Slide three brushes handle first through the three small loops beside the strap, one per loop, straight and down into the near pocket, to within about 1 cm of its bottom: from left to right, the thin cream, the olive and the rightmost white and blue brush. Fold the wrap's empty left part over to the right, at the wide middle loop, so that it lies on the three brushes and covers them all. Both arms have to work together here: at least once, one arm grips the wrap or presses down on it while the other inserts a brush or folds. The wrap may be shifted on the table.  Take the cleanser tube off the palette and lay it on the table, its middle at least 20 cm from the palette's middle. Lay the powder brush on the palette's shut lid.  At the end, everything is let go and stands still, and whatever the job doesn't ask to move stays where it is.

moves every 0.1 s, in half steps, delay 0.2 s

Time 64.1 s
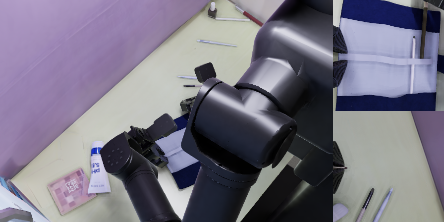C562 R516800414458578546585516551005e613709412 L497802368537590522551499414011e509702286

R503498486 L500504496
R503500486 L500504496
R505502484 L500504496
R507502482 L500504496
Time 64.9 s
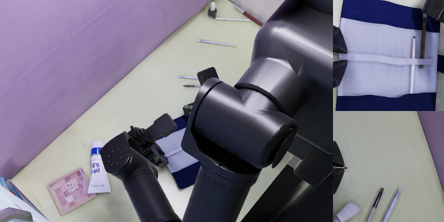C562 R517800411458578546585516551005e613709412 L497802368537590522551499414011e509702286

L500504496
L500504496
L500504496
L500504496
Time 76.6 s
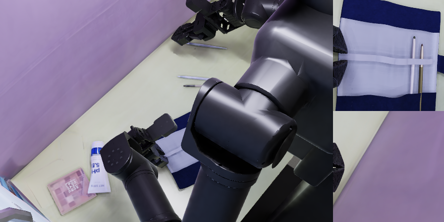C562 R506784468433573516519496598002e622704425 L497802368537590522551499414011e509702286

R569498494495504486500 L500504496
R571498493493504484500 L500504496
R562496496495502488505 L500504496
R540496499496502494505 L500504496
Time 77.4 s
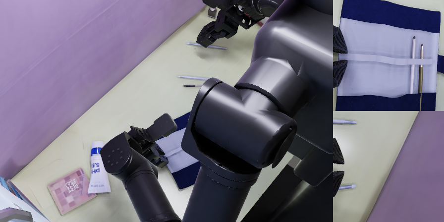C562 R528783465447584513524500597015e632701424 L497802368537590522551499414011e509702286

R522500497498502496500 L500504496
R520500497 L500504496
R516498499498500496500 L500504496
R518500499 L500504496
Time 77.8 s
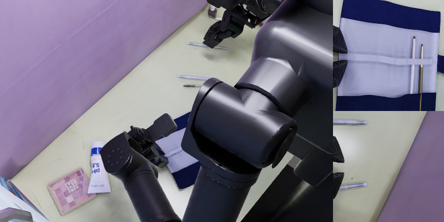C562 R532782465449585513524500597016e634700424 L497802368537590522551499414011e509702286

R514498499498500496500 L500504496
R512500497 L500504496
R506498500 L500504496
L500504496
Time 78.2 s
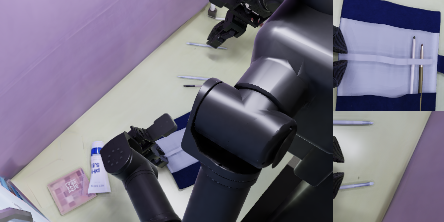C562 R535783465452587512525500597016e635699424 L497802368537590522551499414011e509702286

L500504496
L500504496
L500504496
L500504496
L500504496
L500504496
R491506511e490506499 L500504496
R473522540502500502500e462518502 L500504496
R448538565502496504500e431530506 L500504496
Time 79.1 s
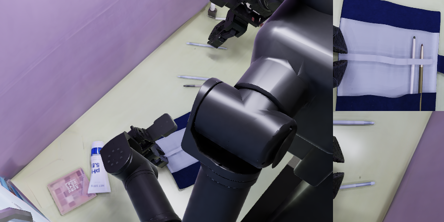C562 R536783465452587512524500597016e632700425 L497802368537590522551499414011e509702286

R434544564500490502500e409534510 L500504496
R433538548500488502500e409528512 L500504496
R446524525498492502500e435516510 L500504496
R473510508e468506506 L500504496
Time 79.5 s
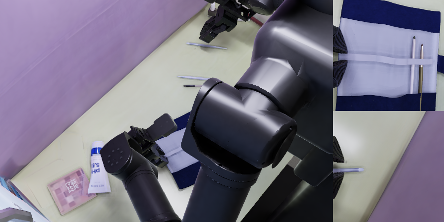C562 R526791477450586509518500598016e622704426 L497802368537590522551499414011e509702286

R488498503 L500504496
R494498500 L500504496
R496500500 L500504496
R496500500 L500504496
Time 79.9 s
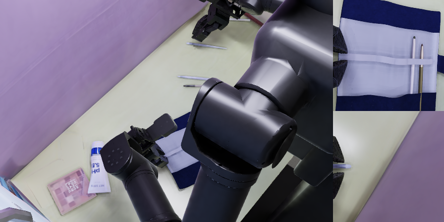C562 R523793478450586508516501599016e616705427 L497802368537590522551499414011e509702286

R496500500 L500504496
L500504496
L500504496
L500504496
L500504496
R494516500 L500504496
R488534499 L500504496
R486540499 L500504496
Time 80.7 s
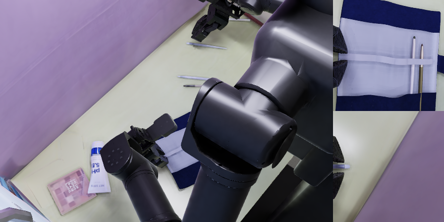C562 R522794479450586508516501599016e615706427 L497802368537590522551499414011e509702286

R488538501 L500504496
R494526502 L500504496
R498516502 L500504496
R498508502500502500484 L500504496
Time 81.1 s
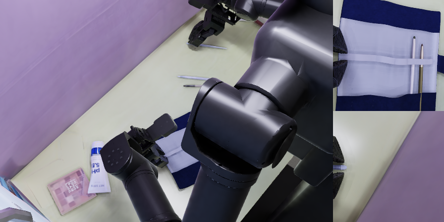C562 R520801478450586507516501599016e611706427 L497802368537590522551499414011e509702286

R500502502500502500484 L500504496
R500500500500500500490e505496510 L500504496
R500500502502500500494e505496510 L500504496
R504500504502500498494 L500504496
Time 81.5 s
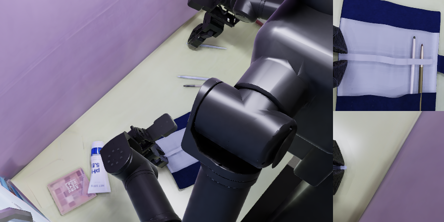C562 R519802478450586508517501599007e610706427 L497802368537590522551499414011e509702286

R504500502500500498494 L500504496
R500472500 L500504496
R500444502 L500504496
R498430504 L500504496
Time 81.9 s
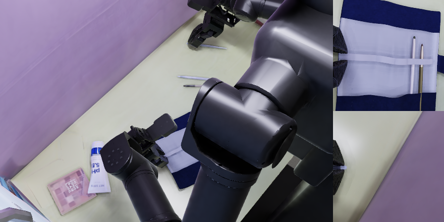C562 R520800478451587508517501599007e612706428 L497802368537590522551499414011e509702286

R502434500 L500504496
R502462500 L500504496
R502488500 L500504496
R506502496 L500504496
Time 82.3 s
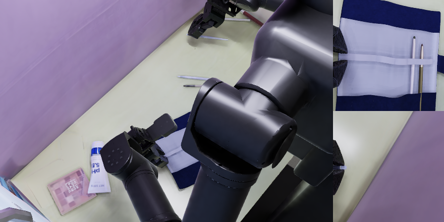C562 R519788479450586508517500599007e614705429 L497802368537590522551499414011e509702286

R504502496 L500504496
R504502498 L500504496
L500504496
L500504496
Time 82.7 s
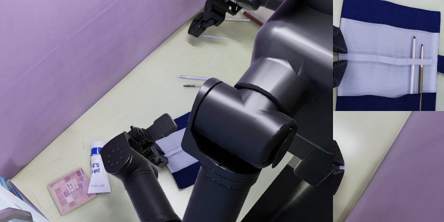C562 R519788478450586508517501599007e615705429 L497802368537590522551499414011e509702286

L500504496
L500504496
L500504496
R496500498e500500498 L500504496
R485500491502498504494e500500498 L500504496
R469498484505498508494e502502496 L500504496
R456498473505498512494e502502494 L500504496
R444496460505498514494e501502492 L500504496
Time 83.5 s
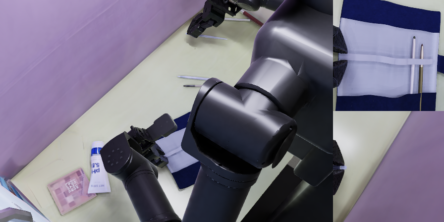C562 R517788477448585510517499599007e615705429 L497802368537590522551499414011e509702286

R439492454507500516494e501502490 L500504496
R431486443507502520494e503504488 L500504496
R428480435504504524494e501504486 L500504496
R430478431502508524494e501504486 L500504496
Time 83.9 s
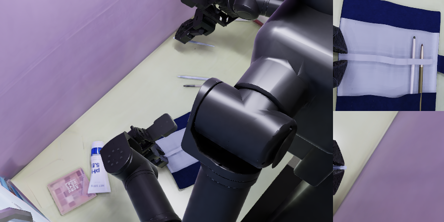C562 R504786470438577515518496598007e615705427 L497802368537590522551499414011e509702286

R438476430498514524494e501504486 L500504496
R446474428494518524494e501504486 L500504496
R462476431493522520494e503504484 L500504496
R476480434491528517494e503504484 L500504496
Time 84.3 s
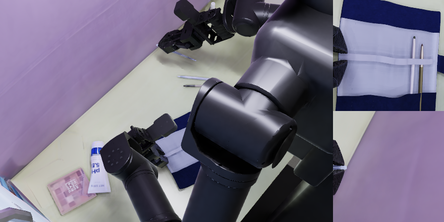C562 R491780457427564523529499596007e616706425 L497802368537590522551499414011e509702286

R490484437487532513494e503504484 L500504496
R508498440484532507494e503502484 L500504496
R520504445482534503494e503502484 L500504496
R535514448480536499494e503502484 L500504496
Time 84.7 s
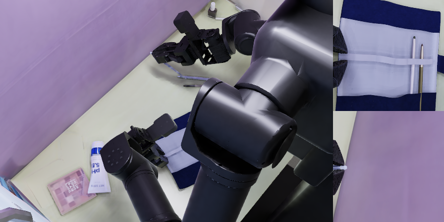C562 R489777446428560535551511585007e617707422 L497802368537590522551499414011e509702286

R546522447480536495494e505502486 L500504496
R555530447481534491494e505502486 L500504496
R559532448481530487494e505502488 L500504496
R561532452481526485494e505500488 L500504496
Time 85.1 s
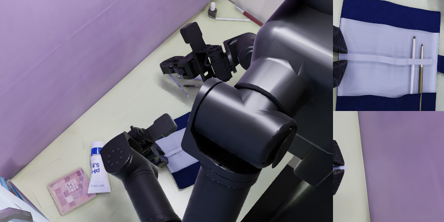C562 R499781437442568545573519566007e617707419 L497802368537590522551499414011e509702286

R555526455483522487494e505500490 L500504496
R546520463487518487494e503500492 L500504496
R534516470491512489494e500500494 L500504496
R517508481494506496494e500500496 L500504496
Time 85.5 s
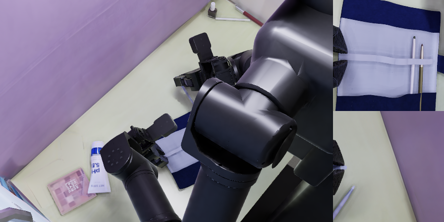C562 R512787429458579545585517550007e618707418 L497802368537590522551499414011e509702286

R505502492e500500498 L500504496
L500504496
L500504496
L500504496
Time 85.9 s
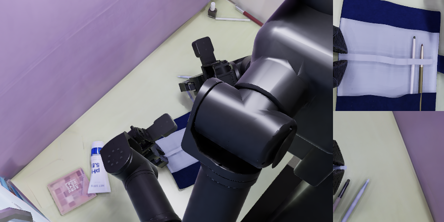C562 R514788426461581544587516547007e618707417 L497802368537590522551499414011e509702286

L500504496
L500504496
L500504496
L500504496
L500504496
R503518492502502500494 L500504496
R505532488504502502494 L500504496
R509536481 L500504496
R509530483502500500494 L500504496
R505522488 L500504496
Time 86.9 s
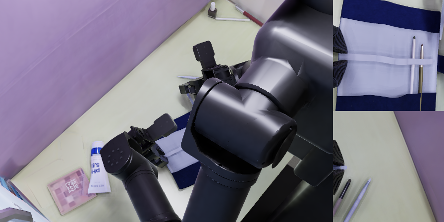C562 R515792425461580546587516547007e618708414 L497802368537590522551499414011e509702286

R503520488 L500504496
R503514492 L500504496
R503512492502500500494e490502505 L500504496
R503514492e488502507 L500504496
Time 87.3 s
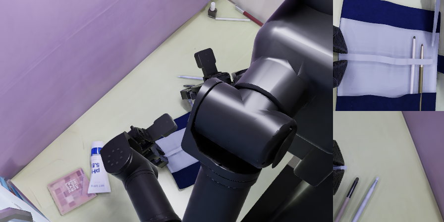C562 R515796424461579547587516546007e617708412 L497802368537590522551499414011e509702286

R500514496504500500494 L500504496
R498510500 L500504496
R496504494 L500504496
R496500498 L500504496
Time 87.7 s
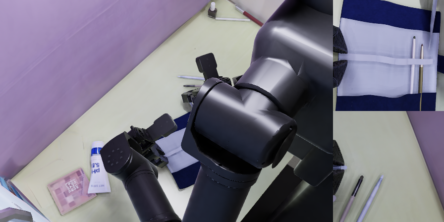C562 R516799423461578548588515546007e615708412 L497802368537590522551499414011e509702286

R498500500 L500504496
L500504496
L500504496
L500504496
L500504496
L500504496
R502500494 L500504496
R505500490500498502494 L500504496
R505502488 L500504496
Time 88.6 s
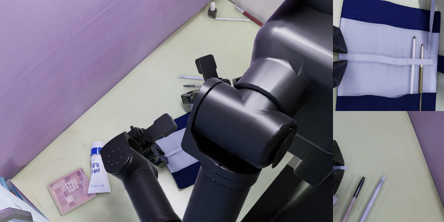C562 R516799422461578548587515546007e615709412 L497802368537590522551499414011e509702286

R511504487 L500504496
R511504487 L500504496
R511504487e497500508 L500504496
R509504485e495500510 L500504496
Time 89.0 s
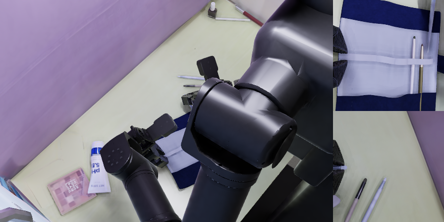C562 R517799421459578548587516547007e615708411 L497802368537590522551499414011e509702286

R507502490 L500504496
R507502492 L500504496
R509504491 L500504496
R511504487 L500504496
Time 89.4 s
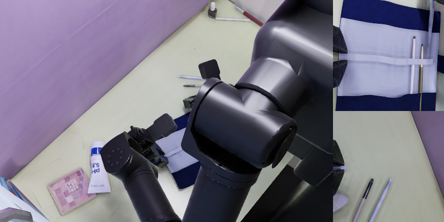C562 R518799418459578548587517547007e615708412 L497802368537590522551499414011e509702286

R511504485 L500504496
R511504485 L500504496
R511504485498500498494e498500506 L500504496
R511504487e497500508 L500504496
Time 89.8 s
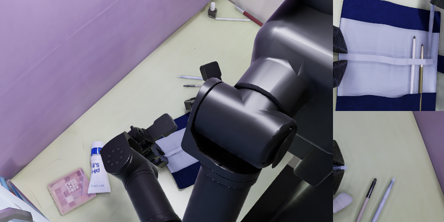C562 R519799416459578548587517547007e616708411 L497802368537590522551499414011e509702286

R507502492 L500504496
R507502492 L500504496
R509502491 L500504496
R507504492 L500504496
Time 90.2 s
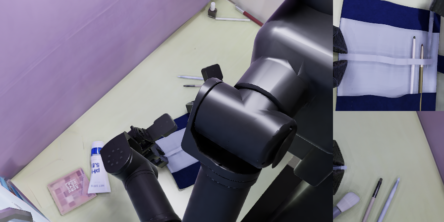C562 R520799414459578548587516547007e616708412 L497802368537590522551499414011e509702286

R506502494 L500504496
R504502496 L500504496
R504502496 L500504496
R504502496 L500504496
R504502496 L500504496
L500504496
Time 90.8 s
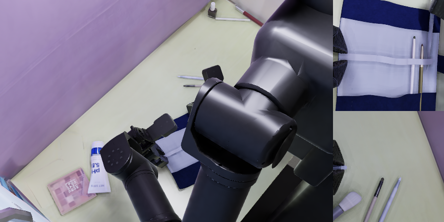C562 R520800413460578547587516547007e616708411 L497802368537590522551499414011e509702286

L500504496
L500504496
L500504496
R509500483 L500504496
R520500463498500500494 L500504496
R527502450 L500504496
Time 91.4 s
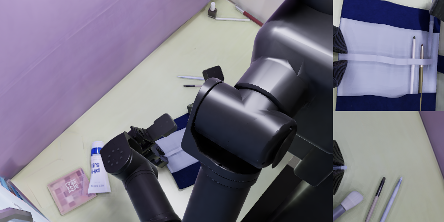C562 R521800413460578548587516547007e616708410 L497802368537590522551499414011e509702286

R527502450496500502494 L500504496
R527502450 L500504496
R529504452 L500504496
R527504450496498502494e507498486 L500504496
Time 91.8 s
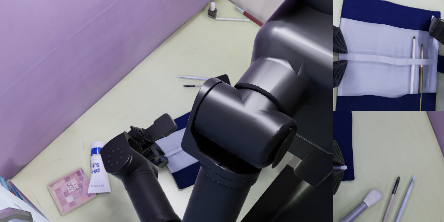C562 R526800403459579546587518546007e619708406 L497802368537590522551499414011e509702286

R527502450e507498488 L500504496
R520502467 L500504496
R511502479 L500504496
R505500490500500500514 L500504496
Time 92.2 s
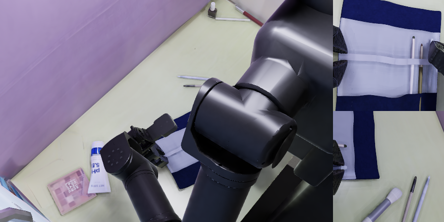C562 R531800394458579544586519547007e620707403 L497802368537590522551499414011e509702286

R502500496500500500505 L500504496
L500504496
L500504496
L500504496
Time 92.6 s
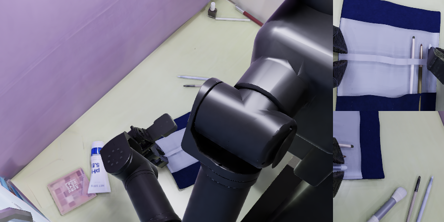C562 R532800393458579545586519547013e621707402 L497802368537590522551499414011e509702286

L500504496
R498486502 L500504496
R496470506 L500504496
R489444519500500500505 L500504496
R484426533500500502505 L500504496
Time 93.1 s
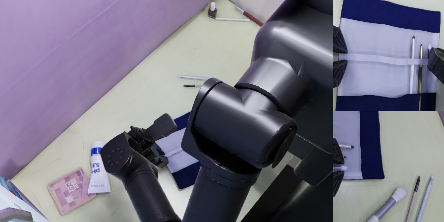C562 R532798393459580544586519547012e622707404 L497802368537590522551499414011e509702286

R484450527 L500504496
R493484516 L500504496
R500500506 L500504496
R498500506 L500504496
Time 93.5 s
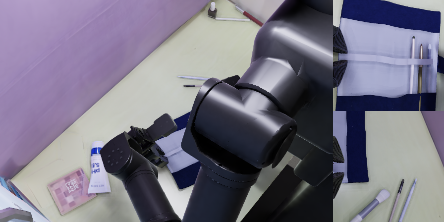C562 R530789396458579544586520547016e624706409 L497802368537590522551499414011e509702286

R498498506 L500504496
R498498506 L500504496
L500504496
L500504496
L500504496
L500504496
R496500506e500500500 L500504496
R482496523504498500500e500500500 L500504496
R465488548506496502500e502498500 L500504496
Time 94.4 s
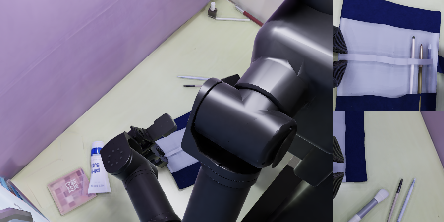C562 R530788397458579544586519547016e624706409 L497802368537590522551499414011e509702286

R455482573508496505500e506498500 L500504496
R454478599512496505500e510496501 L500504496
R460478622516494501500e512496503 L500504496
R473476641518494497500e514494503 L500504496
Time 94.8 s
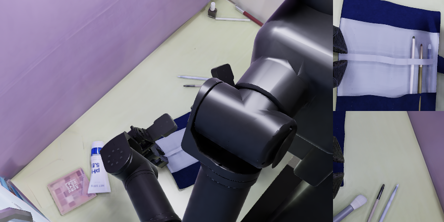C562 R520785411454575547583518552016e625706410 L497802368537590522551499414011e509702286

R488472654518496495500e516494505 L500504496
R510472661518496493500e520492505 L500504496
R530472662517496489500e522490505 L500504496
R550474658515498485500e522490505 L500504496
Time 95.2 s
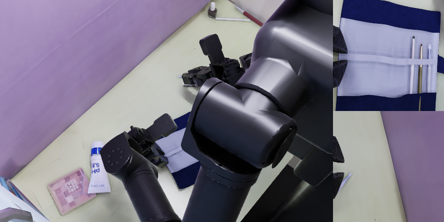C562 R516780441453570554580508559016e628705411 L497802368537590522551499414011e509702286

R563474646515500485500e520490503 L500504496
R570476627513502483500e518492503 L500504496
R570482601509502485500e516492501 L500504496
R555482574507502488500e514494501 L500504496
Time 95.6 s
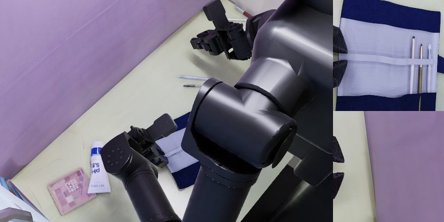C562 R527775470461570560579492561016e631703412 L497802368537590522551499414011e509702286

R537492540503502492500e508496501 L500504496
R515498515e504498498 L500504496
R506502502 L500504496
R502502496 L500504496
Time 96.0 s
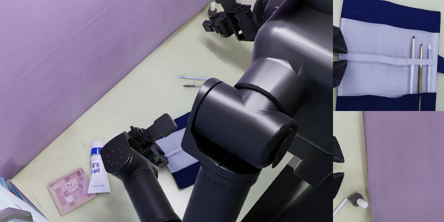C562 R535772480465570562579486560016e633702412 L497802368537590522551499414011e509702286

R502502496 L500504496
R502502496 L500504496
L500504496
L500504496
L500504496
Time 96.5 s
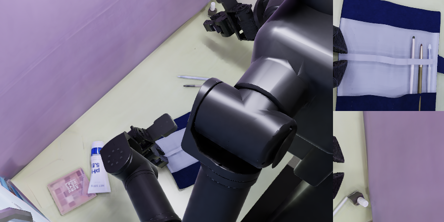C562 R535773480465570562579486560016e633702412 L497802368537590522551499414011e509702286

L500504496
L500504496500500502514
L500504496500500502509
L500504496500500500506
L503504492
L503504492
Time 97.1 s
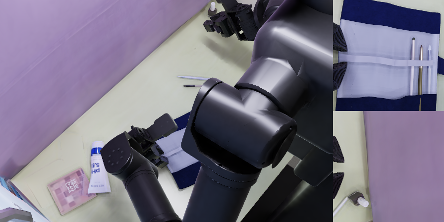C562 R535773480465570562579486560016e633702412 L497802368537590522551501414019e509702286

L503504492
L503504492
L504502494505502484500
L506498496514504471500
L494498496516504469500
L488498499518504469500
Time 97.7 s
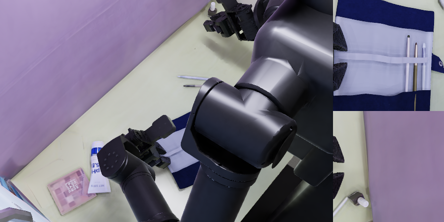C562 R535773480465570562579486560016e633702412 L500802368548584526550499413019e506702289

L492498501518504467500
L494496504518502467500
L492498505509500481482
L490500505500500494482
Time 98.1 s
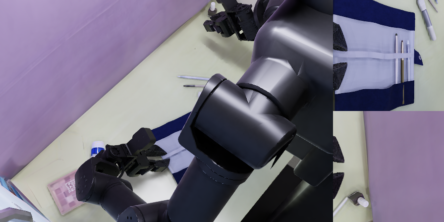C562 R535773480465570562579486560016e633702412 L500801368567566535546500411019e498703299

L496498506500500500488
L498498504502500500490
L500498502502500500490
L500498502500500500490
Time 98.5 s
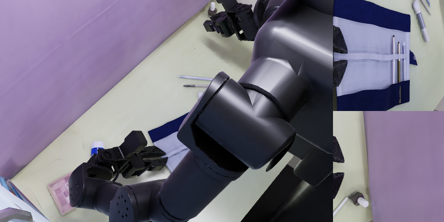C562 R535773480465570562579486560016e633702412 L499801368569564535546499411011e495703306

L504486506497500508490
L508470503495500514490
L520450501491502519490
L520462501493502514490
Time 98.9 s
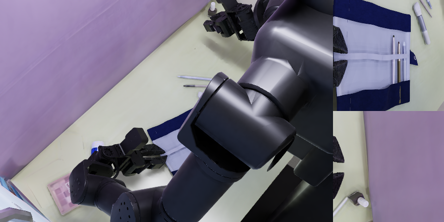C562 R535773480465570562579486560016e633702412 L498799369565568534547499412011e498702300

L531454510493502518490
L535450510486500527490
L551436523488502529490
L557440524486502529490
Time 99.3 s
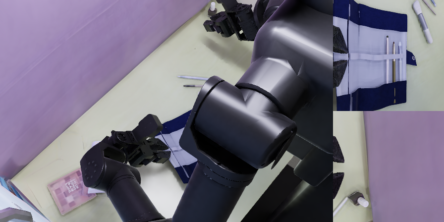C562 R535773480465570562579486560016e633702412 L502790371553581527548499412011e505701286

L562450528486502529490
L572456537488504529490
L554472528493502516490
L554482528493502516490
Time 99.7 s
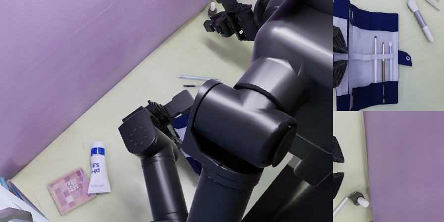C562 R535773480465570562579486560016e633702412 L511781375531594516548499412011e513702283

L549490523484500529490
L572490539486504529490
L564502536486504527490
L548516525488502523490
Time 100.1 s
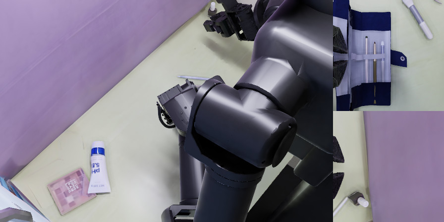C562 R535773480465570562579486560016e633702412 L520778380513599507548500412011e522707291

L541522521489502519490
L521516509493502510514
L512504505498502502513e495502512
L498500502500500502511
